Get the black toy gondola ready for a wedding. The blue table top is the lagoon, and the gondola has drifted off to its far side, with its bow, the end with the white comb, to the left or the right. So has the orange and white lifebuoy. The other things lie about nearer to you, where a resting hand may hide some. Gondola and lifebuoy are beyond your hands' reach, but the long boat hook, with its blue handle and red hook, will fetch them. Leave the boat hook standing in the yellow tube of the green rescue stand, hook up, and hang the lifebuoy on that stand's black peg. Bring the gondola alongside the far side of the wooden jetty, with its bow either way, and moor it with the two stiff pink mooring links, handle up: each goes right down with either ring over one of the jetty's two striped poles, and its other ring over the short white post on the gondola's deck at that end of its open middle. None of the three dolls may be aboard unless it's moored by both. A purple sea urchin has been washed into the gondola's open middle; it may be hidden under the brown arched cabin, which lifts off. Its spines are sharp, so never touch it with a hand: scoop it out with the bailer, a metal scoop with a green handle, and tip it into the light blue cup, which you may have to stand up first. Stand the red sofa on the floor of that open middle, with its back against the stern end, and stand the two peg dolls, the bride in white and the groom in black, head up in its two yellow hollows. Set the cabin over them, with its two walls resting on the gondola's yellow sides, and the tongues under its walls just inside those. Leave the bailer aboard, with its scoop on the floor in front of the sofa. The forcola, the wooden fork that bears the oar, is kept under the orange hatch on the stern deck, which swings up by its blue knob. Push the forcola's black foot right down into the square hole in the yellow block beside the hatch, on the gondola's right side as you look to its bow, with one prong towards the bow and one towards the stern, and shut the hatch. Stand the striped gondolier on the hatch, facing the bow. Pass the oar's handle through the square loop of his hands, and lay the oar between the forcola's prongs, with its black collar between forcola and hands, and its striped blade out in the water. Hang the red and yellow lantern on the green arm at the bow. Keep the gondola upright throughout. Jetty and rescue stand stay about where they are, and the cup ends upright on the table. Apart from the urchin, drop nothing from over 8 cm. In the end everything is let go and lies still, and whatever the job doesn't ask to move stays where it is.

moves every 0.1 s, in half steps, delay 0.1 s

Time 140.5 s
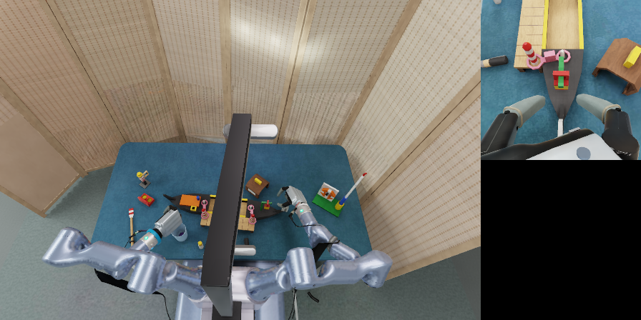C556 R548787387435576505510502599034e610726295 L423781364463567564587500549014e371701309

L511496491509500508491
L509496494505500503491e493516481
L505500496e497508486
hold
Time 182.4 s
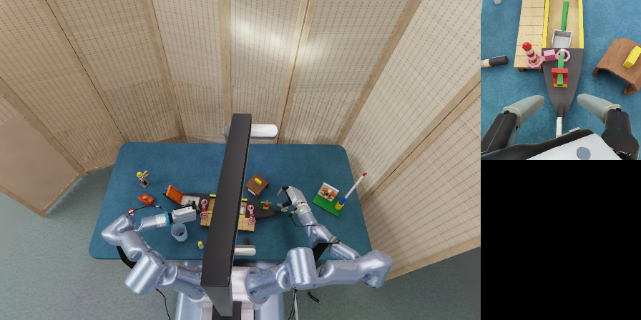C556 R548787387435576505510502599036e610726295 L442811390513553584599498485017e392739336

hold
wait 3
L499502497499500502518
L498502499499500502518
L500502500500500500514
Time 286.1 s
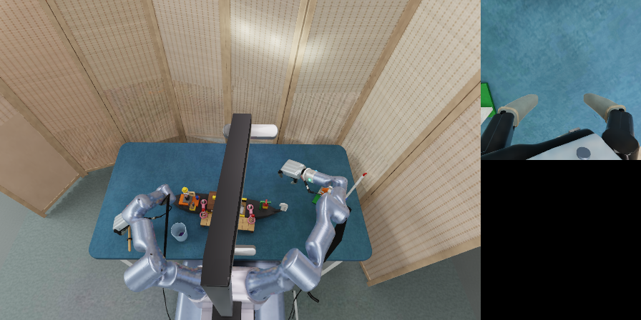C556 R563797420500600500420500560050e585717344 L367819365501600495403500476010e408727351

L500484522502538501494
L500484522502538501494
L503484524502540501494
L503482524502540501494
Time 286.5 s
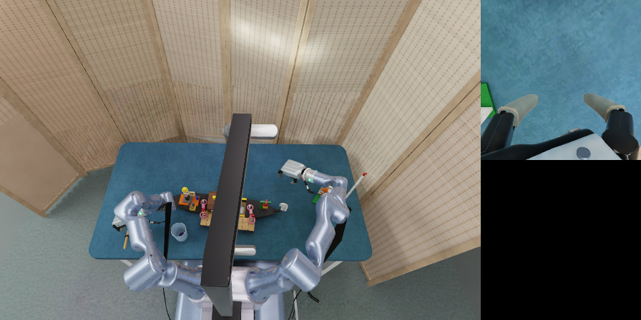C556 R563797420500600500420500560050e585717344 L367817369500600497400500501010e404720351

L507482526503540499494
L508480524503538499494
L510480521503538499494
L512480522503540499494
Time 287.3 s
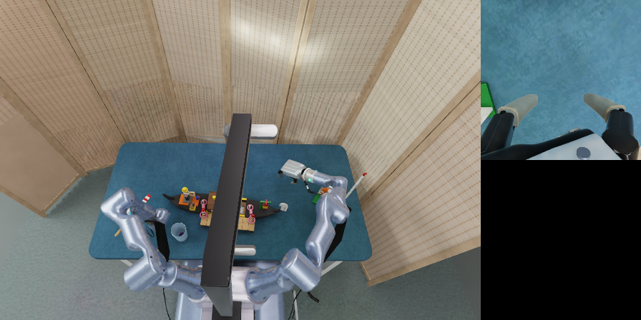C556 R563797420500600500420500560050e585717344 L373810378501600501415500553010e399709349

L517480514503538499494
L520480509500538500494
L525480509501538498494
L524482507502538497494
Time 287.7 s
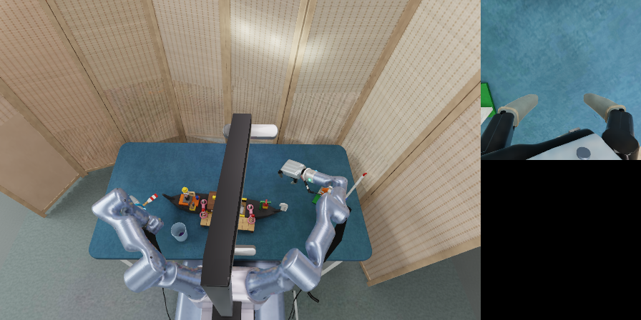C556 R563797420500600500420500560050e585717344 L377805380502600502432500574010e395705346

L525484502501538498494
L526482501501538498494
L531482501501538498494
L530484498501538498494
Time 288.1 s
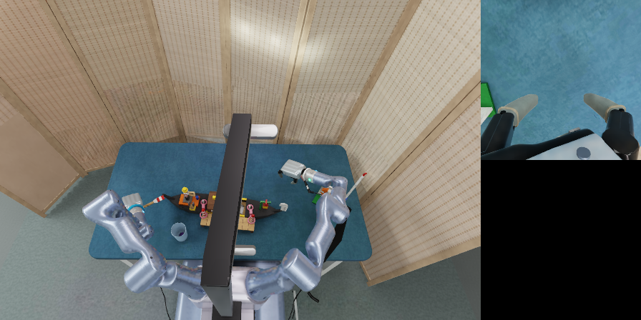C556 R563797420500600500420500560050e585717344 L383802382505600503454500589010e391700342

L532486495499538497494
L532486492499538497494
L536486490499538497494
L535486487499538497494
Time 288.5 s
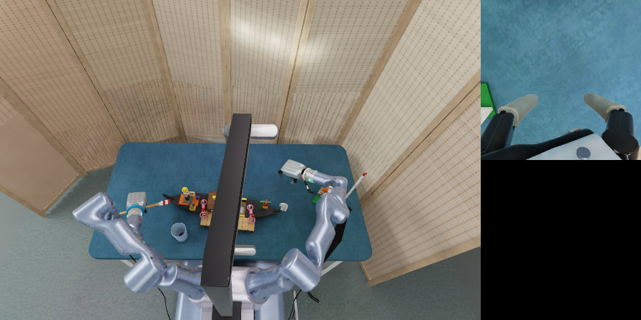C556 R563797420500600500420500560050e585717344 L390798381508600502480500598010e388696337

L536488486501540498494
L533488486500540500494
L537490484498538499494
L537488484500538500494
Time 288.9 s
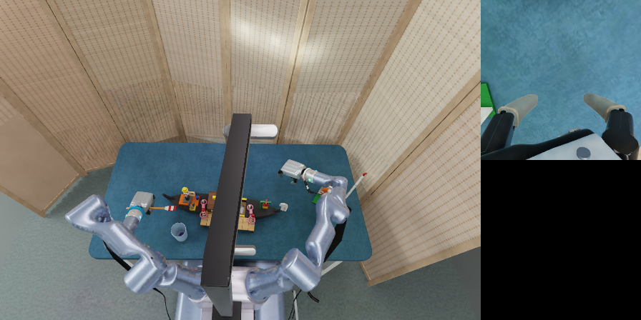C556 R563797420500600500420500560050e585717344 L398796379510599499507500600010e385692333

L538492480498538499494e491486482
L539492478498538499494e492488483
L539494478498538499494
L541494479499540497494
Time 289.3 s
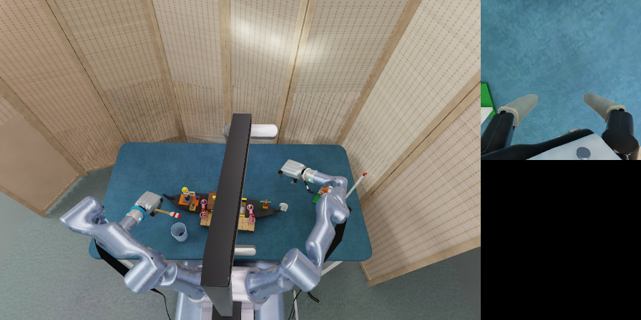C556 R563797420500600500420500560050e585717344 L407794375511599496533500594010e385689331

L539496478500540500494
L542494477500540500494
L543496478498538499494
L541496479498540499494
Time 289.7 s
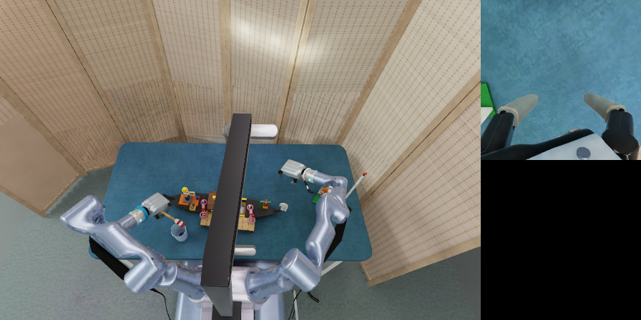C556 R563797420500600500420500560050e585717344 L415793371512599492557500582010e386688331

L542498477498540499494
L542500477500540500494
L542502480498540499494
L542502480498540499494
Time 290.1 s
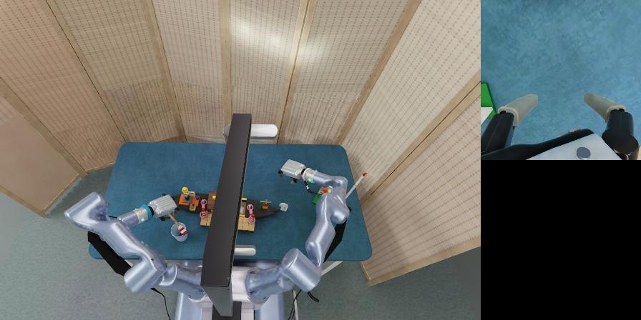C556 R563797420500600500420500560050e585717344 L424792366510599488577500564010e388688334

L540502483498540499494
L540502483496540499494
L537504488497540501494
L534504492498538499494
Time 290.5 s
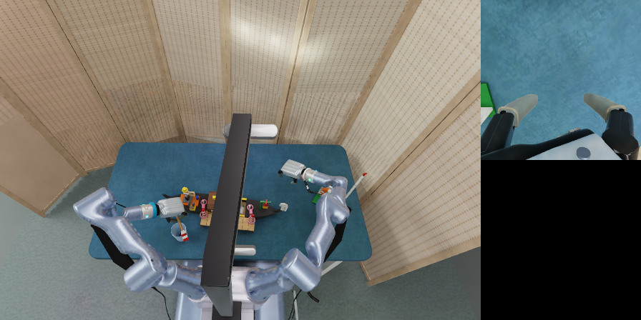C556 R563797420500600500420500560050e585717344 L432792364507598483591500541010e392689339

L521504495500524500494
L519504496500522500494
L518504498497524501494
L520504499498524499494
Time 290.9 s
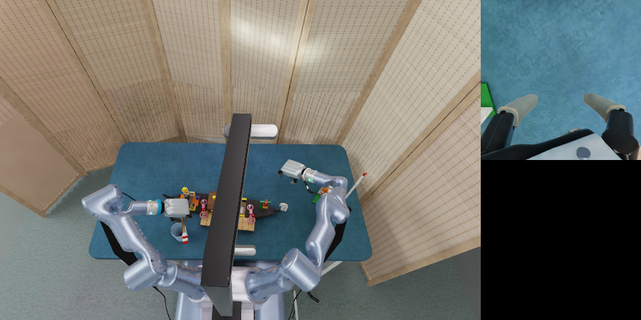C556 R563797420500600500420500560050e585717344 L437792363504598481597500523010e396692343

L513502499500516500494
L510502499500514500494
L511502505500516500494
L514504504500518500494
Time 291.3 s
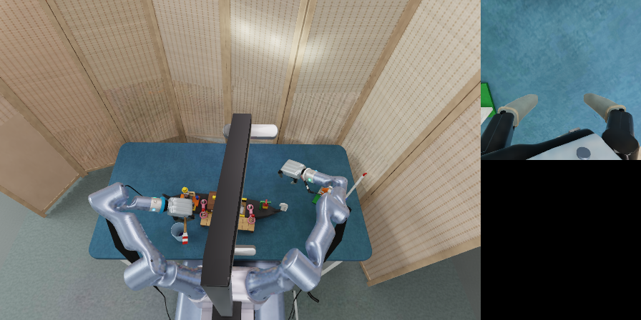C556 R563797420500600500420500560050e585717344 L439793363502598480599500512010e399694346

L515504503500520500494
L509504501497514501494
L504502501500508500494
hold
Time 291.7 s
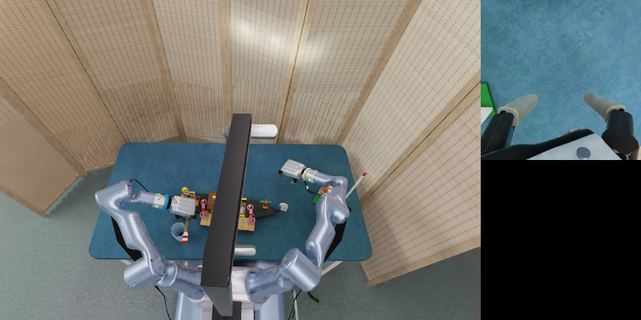C556 R563797420500600500420500560050e585717344 L441793364500598479600500502010e402696349

hold
hold
hold
L501504510
L500508522
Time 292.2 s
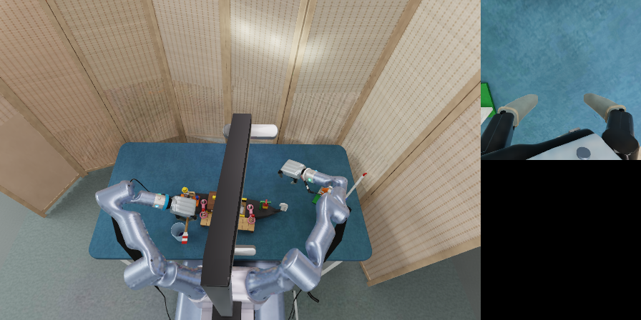C556 R563797420500600500420500560050e585717344 L441793364500598480600500501010e402697349

L499508526
L500508524
L500506524
L500506524
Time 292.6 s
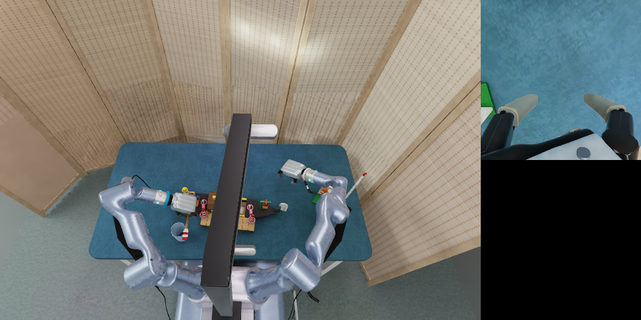C556 R563797420500600500420500560050e585717344 L441795369500598480600500500010e403700350

L500508529
L501510534503498499494
L503510536
L500508532
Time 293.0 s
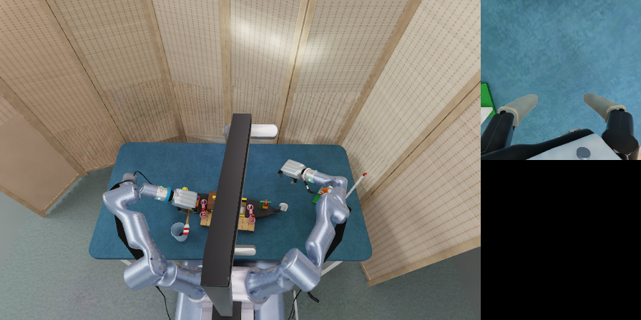C556 R563797420500600500420500560051e585717344 L441796375500598481600500501010e404705351

L500506524
L501504513
L502508508510498499494
L500512507514498500494
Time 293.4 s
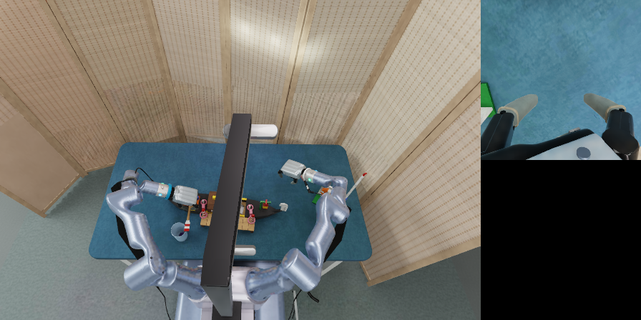C556 R563797420500600500420500560051e585717344 L442797379500599483600500501010e405709352

L498510503512496501494
L499510504514496500494
L499512502514496500494
L498514499514496500494
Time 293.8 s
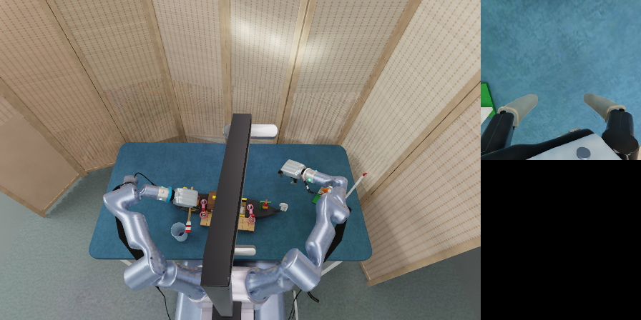C556 R563797420500600500420500560051e585717344 L442800380500600494600500501010e403706351

L498510499509498501494
L498504499
L498500503
hold
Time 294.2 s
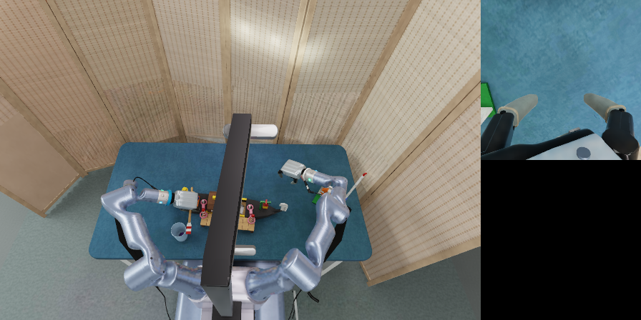C556 R563797420500600500420500560051e585717344 L442802380500600499600500502010e402705350

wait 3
L499506502512498501494
L499514502522498500494
L498520496519498501494
L498518499519498501494
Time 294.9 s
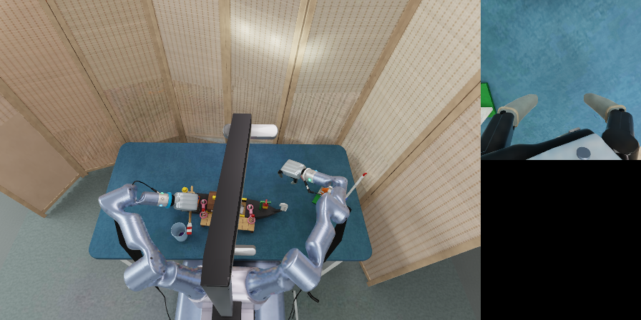C556 R563797420500600500420500560051e585717344 L442803380499600510600500502010e400705349

L500518500520498499494
L497518501519498501494
L497520501521498502494
L500520500523498501494
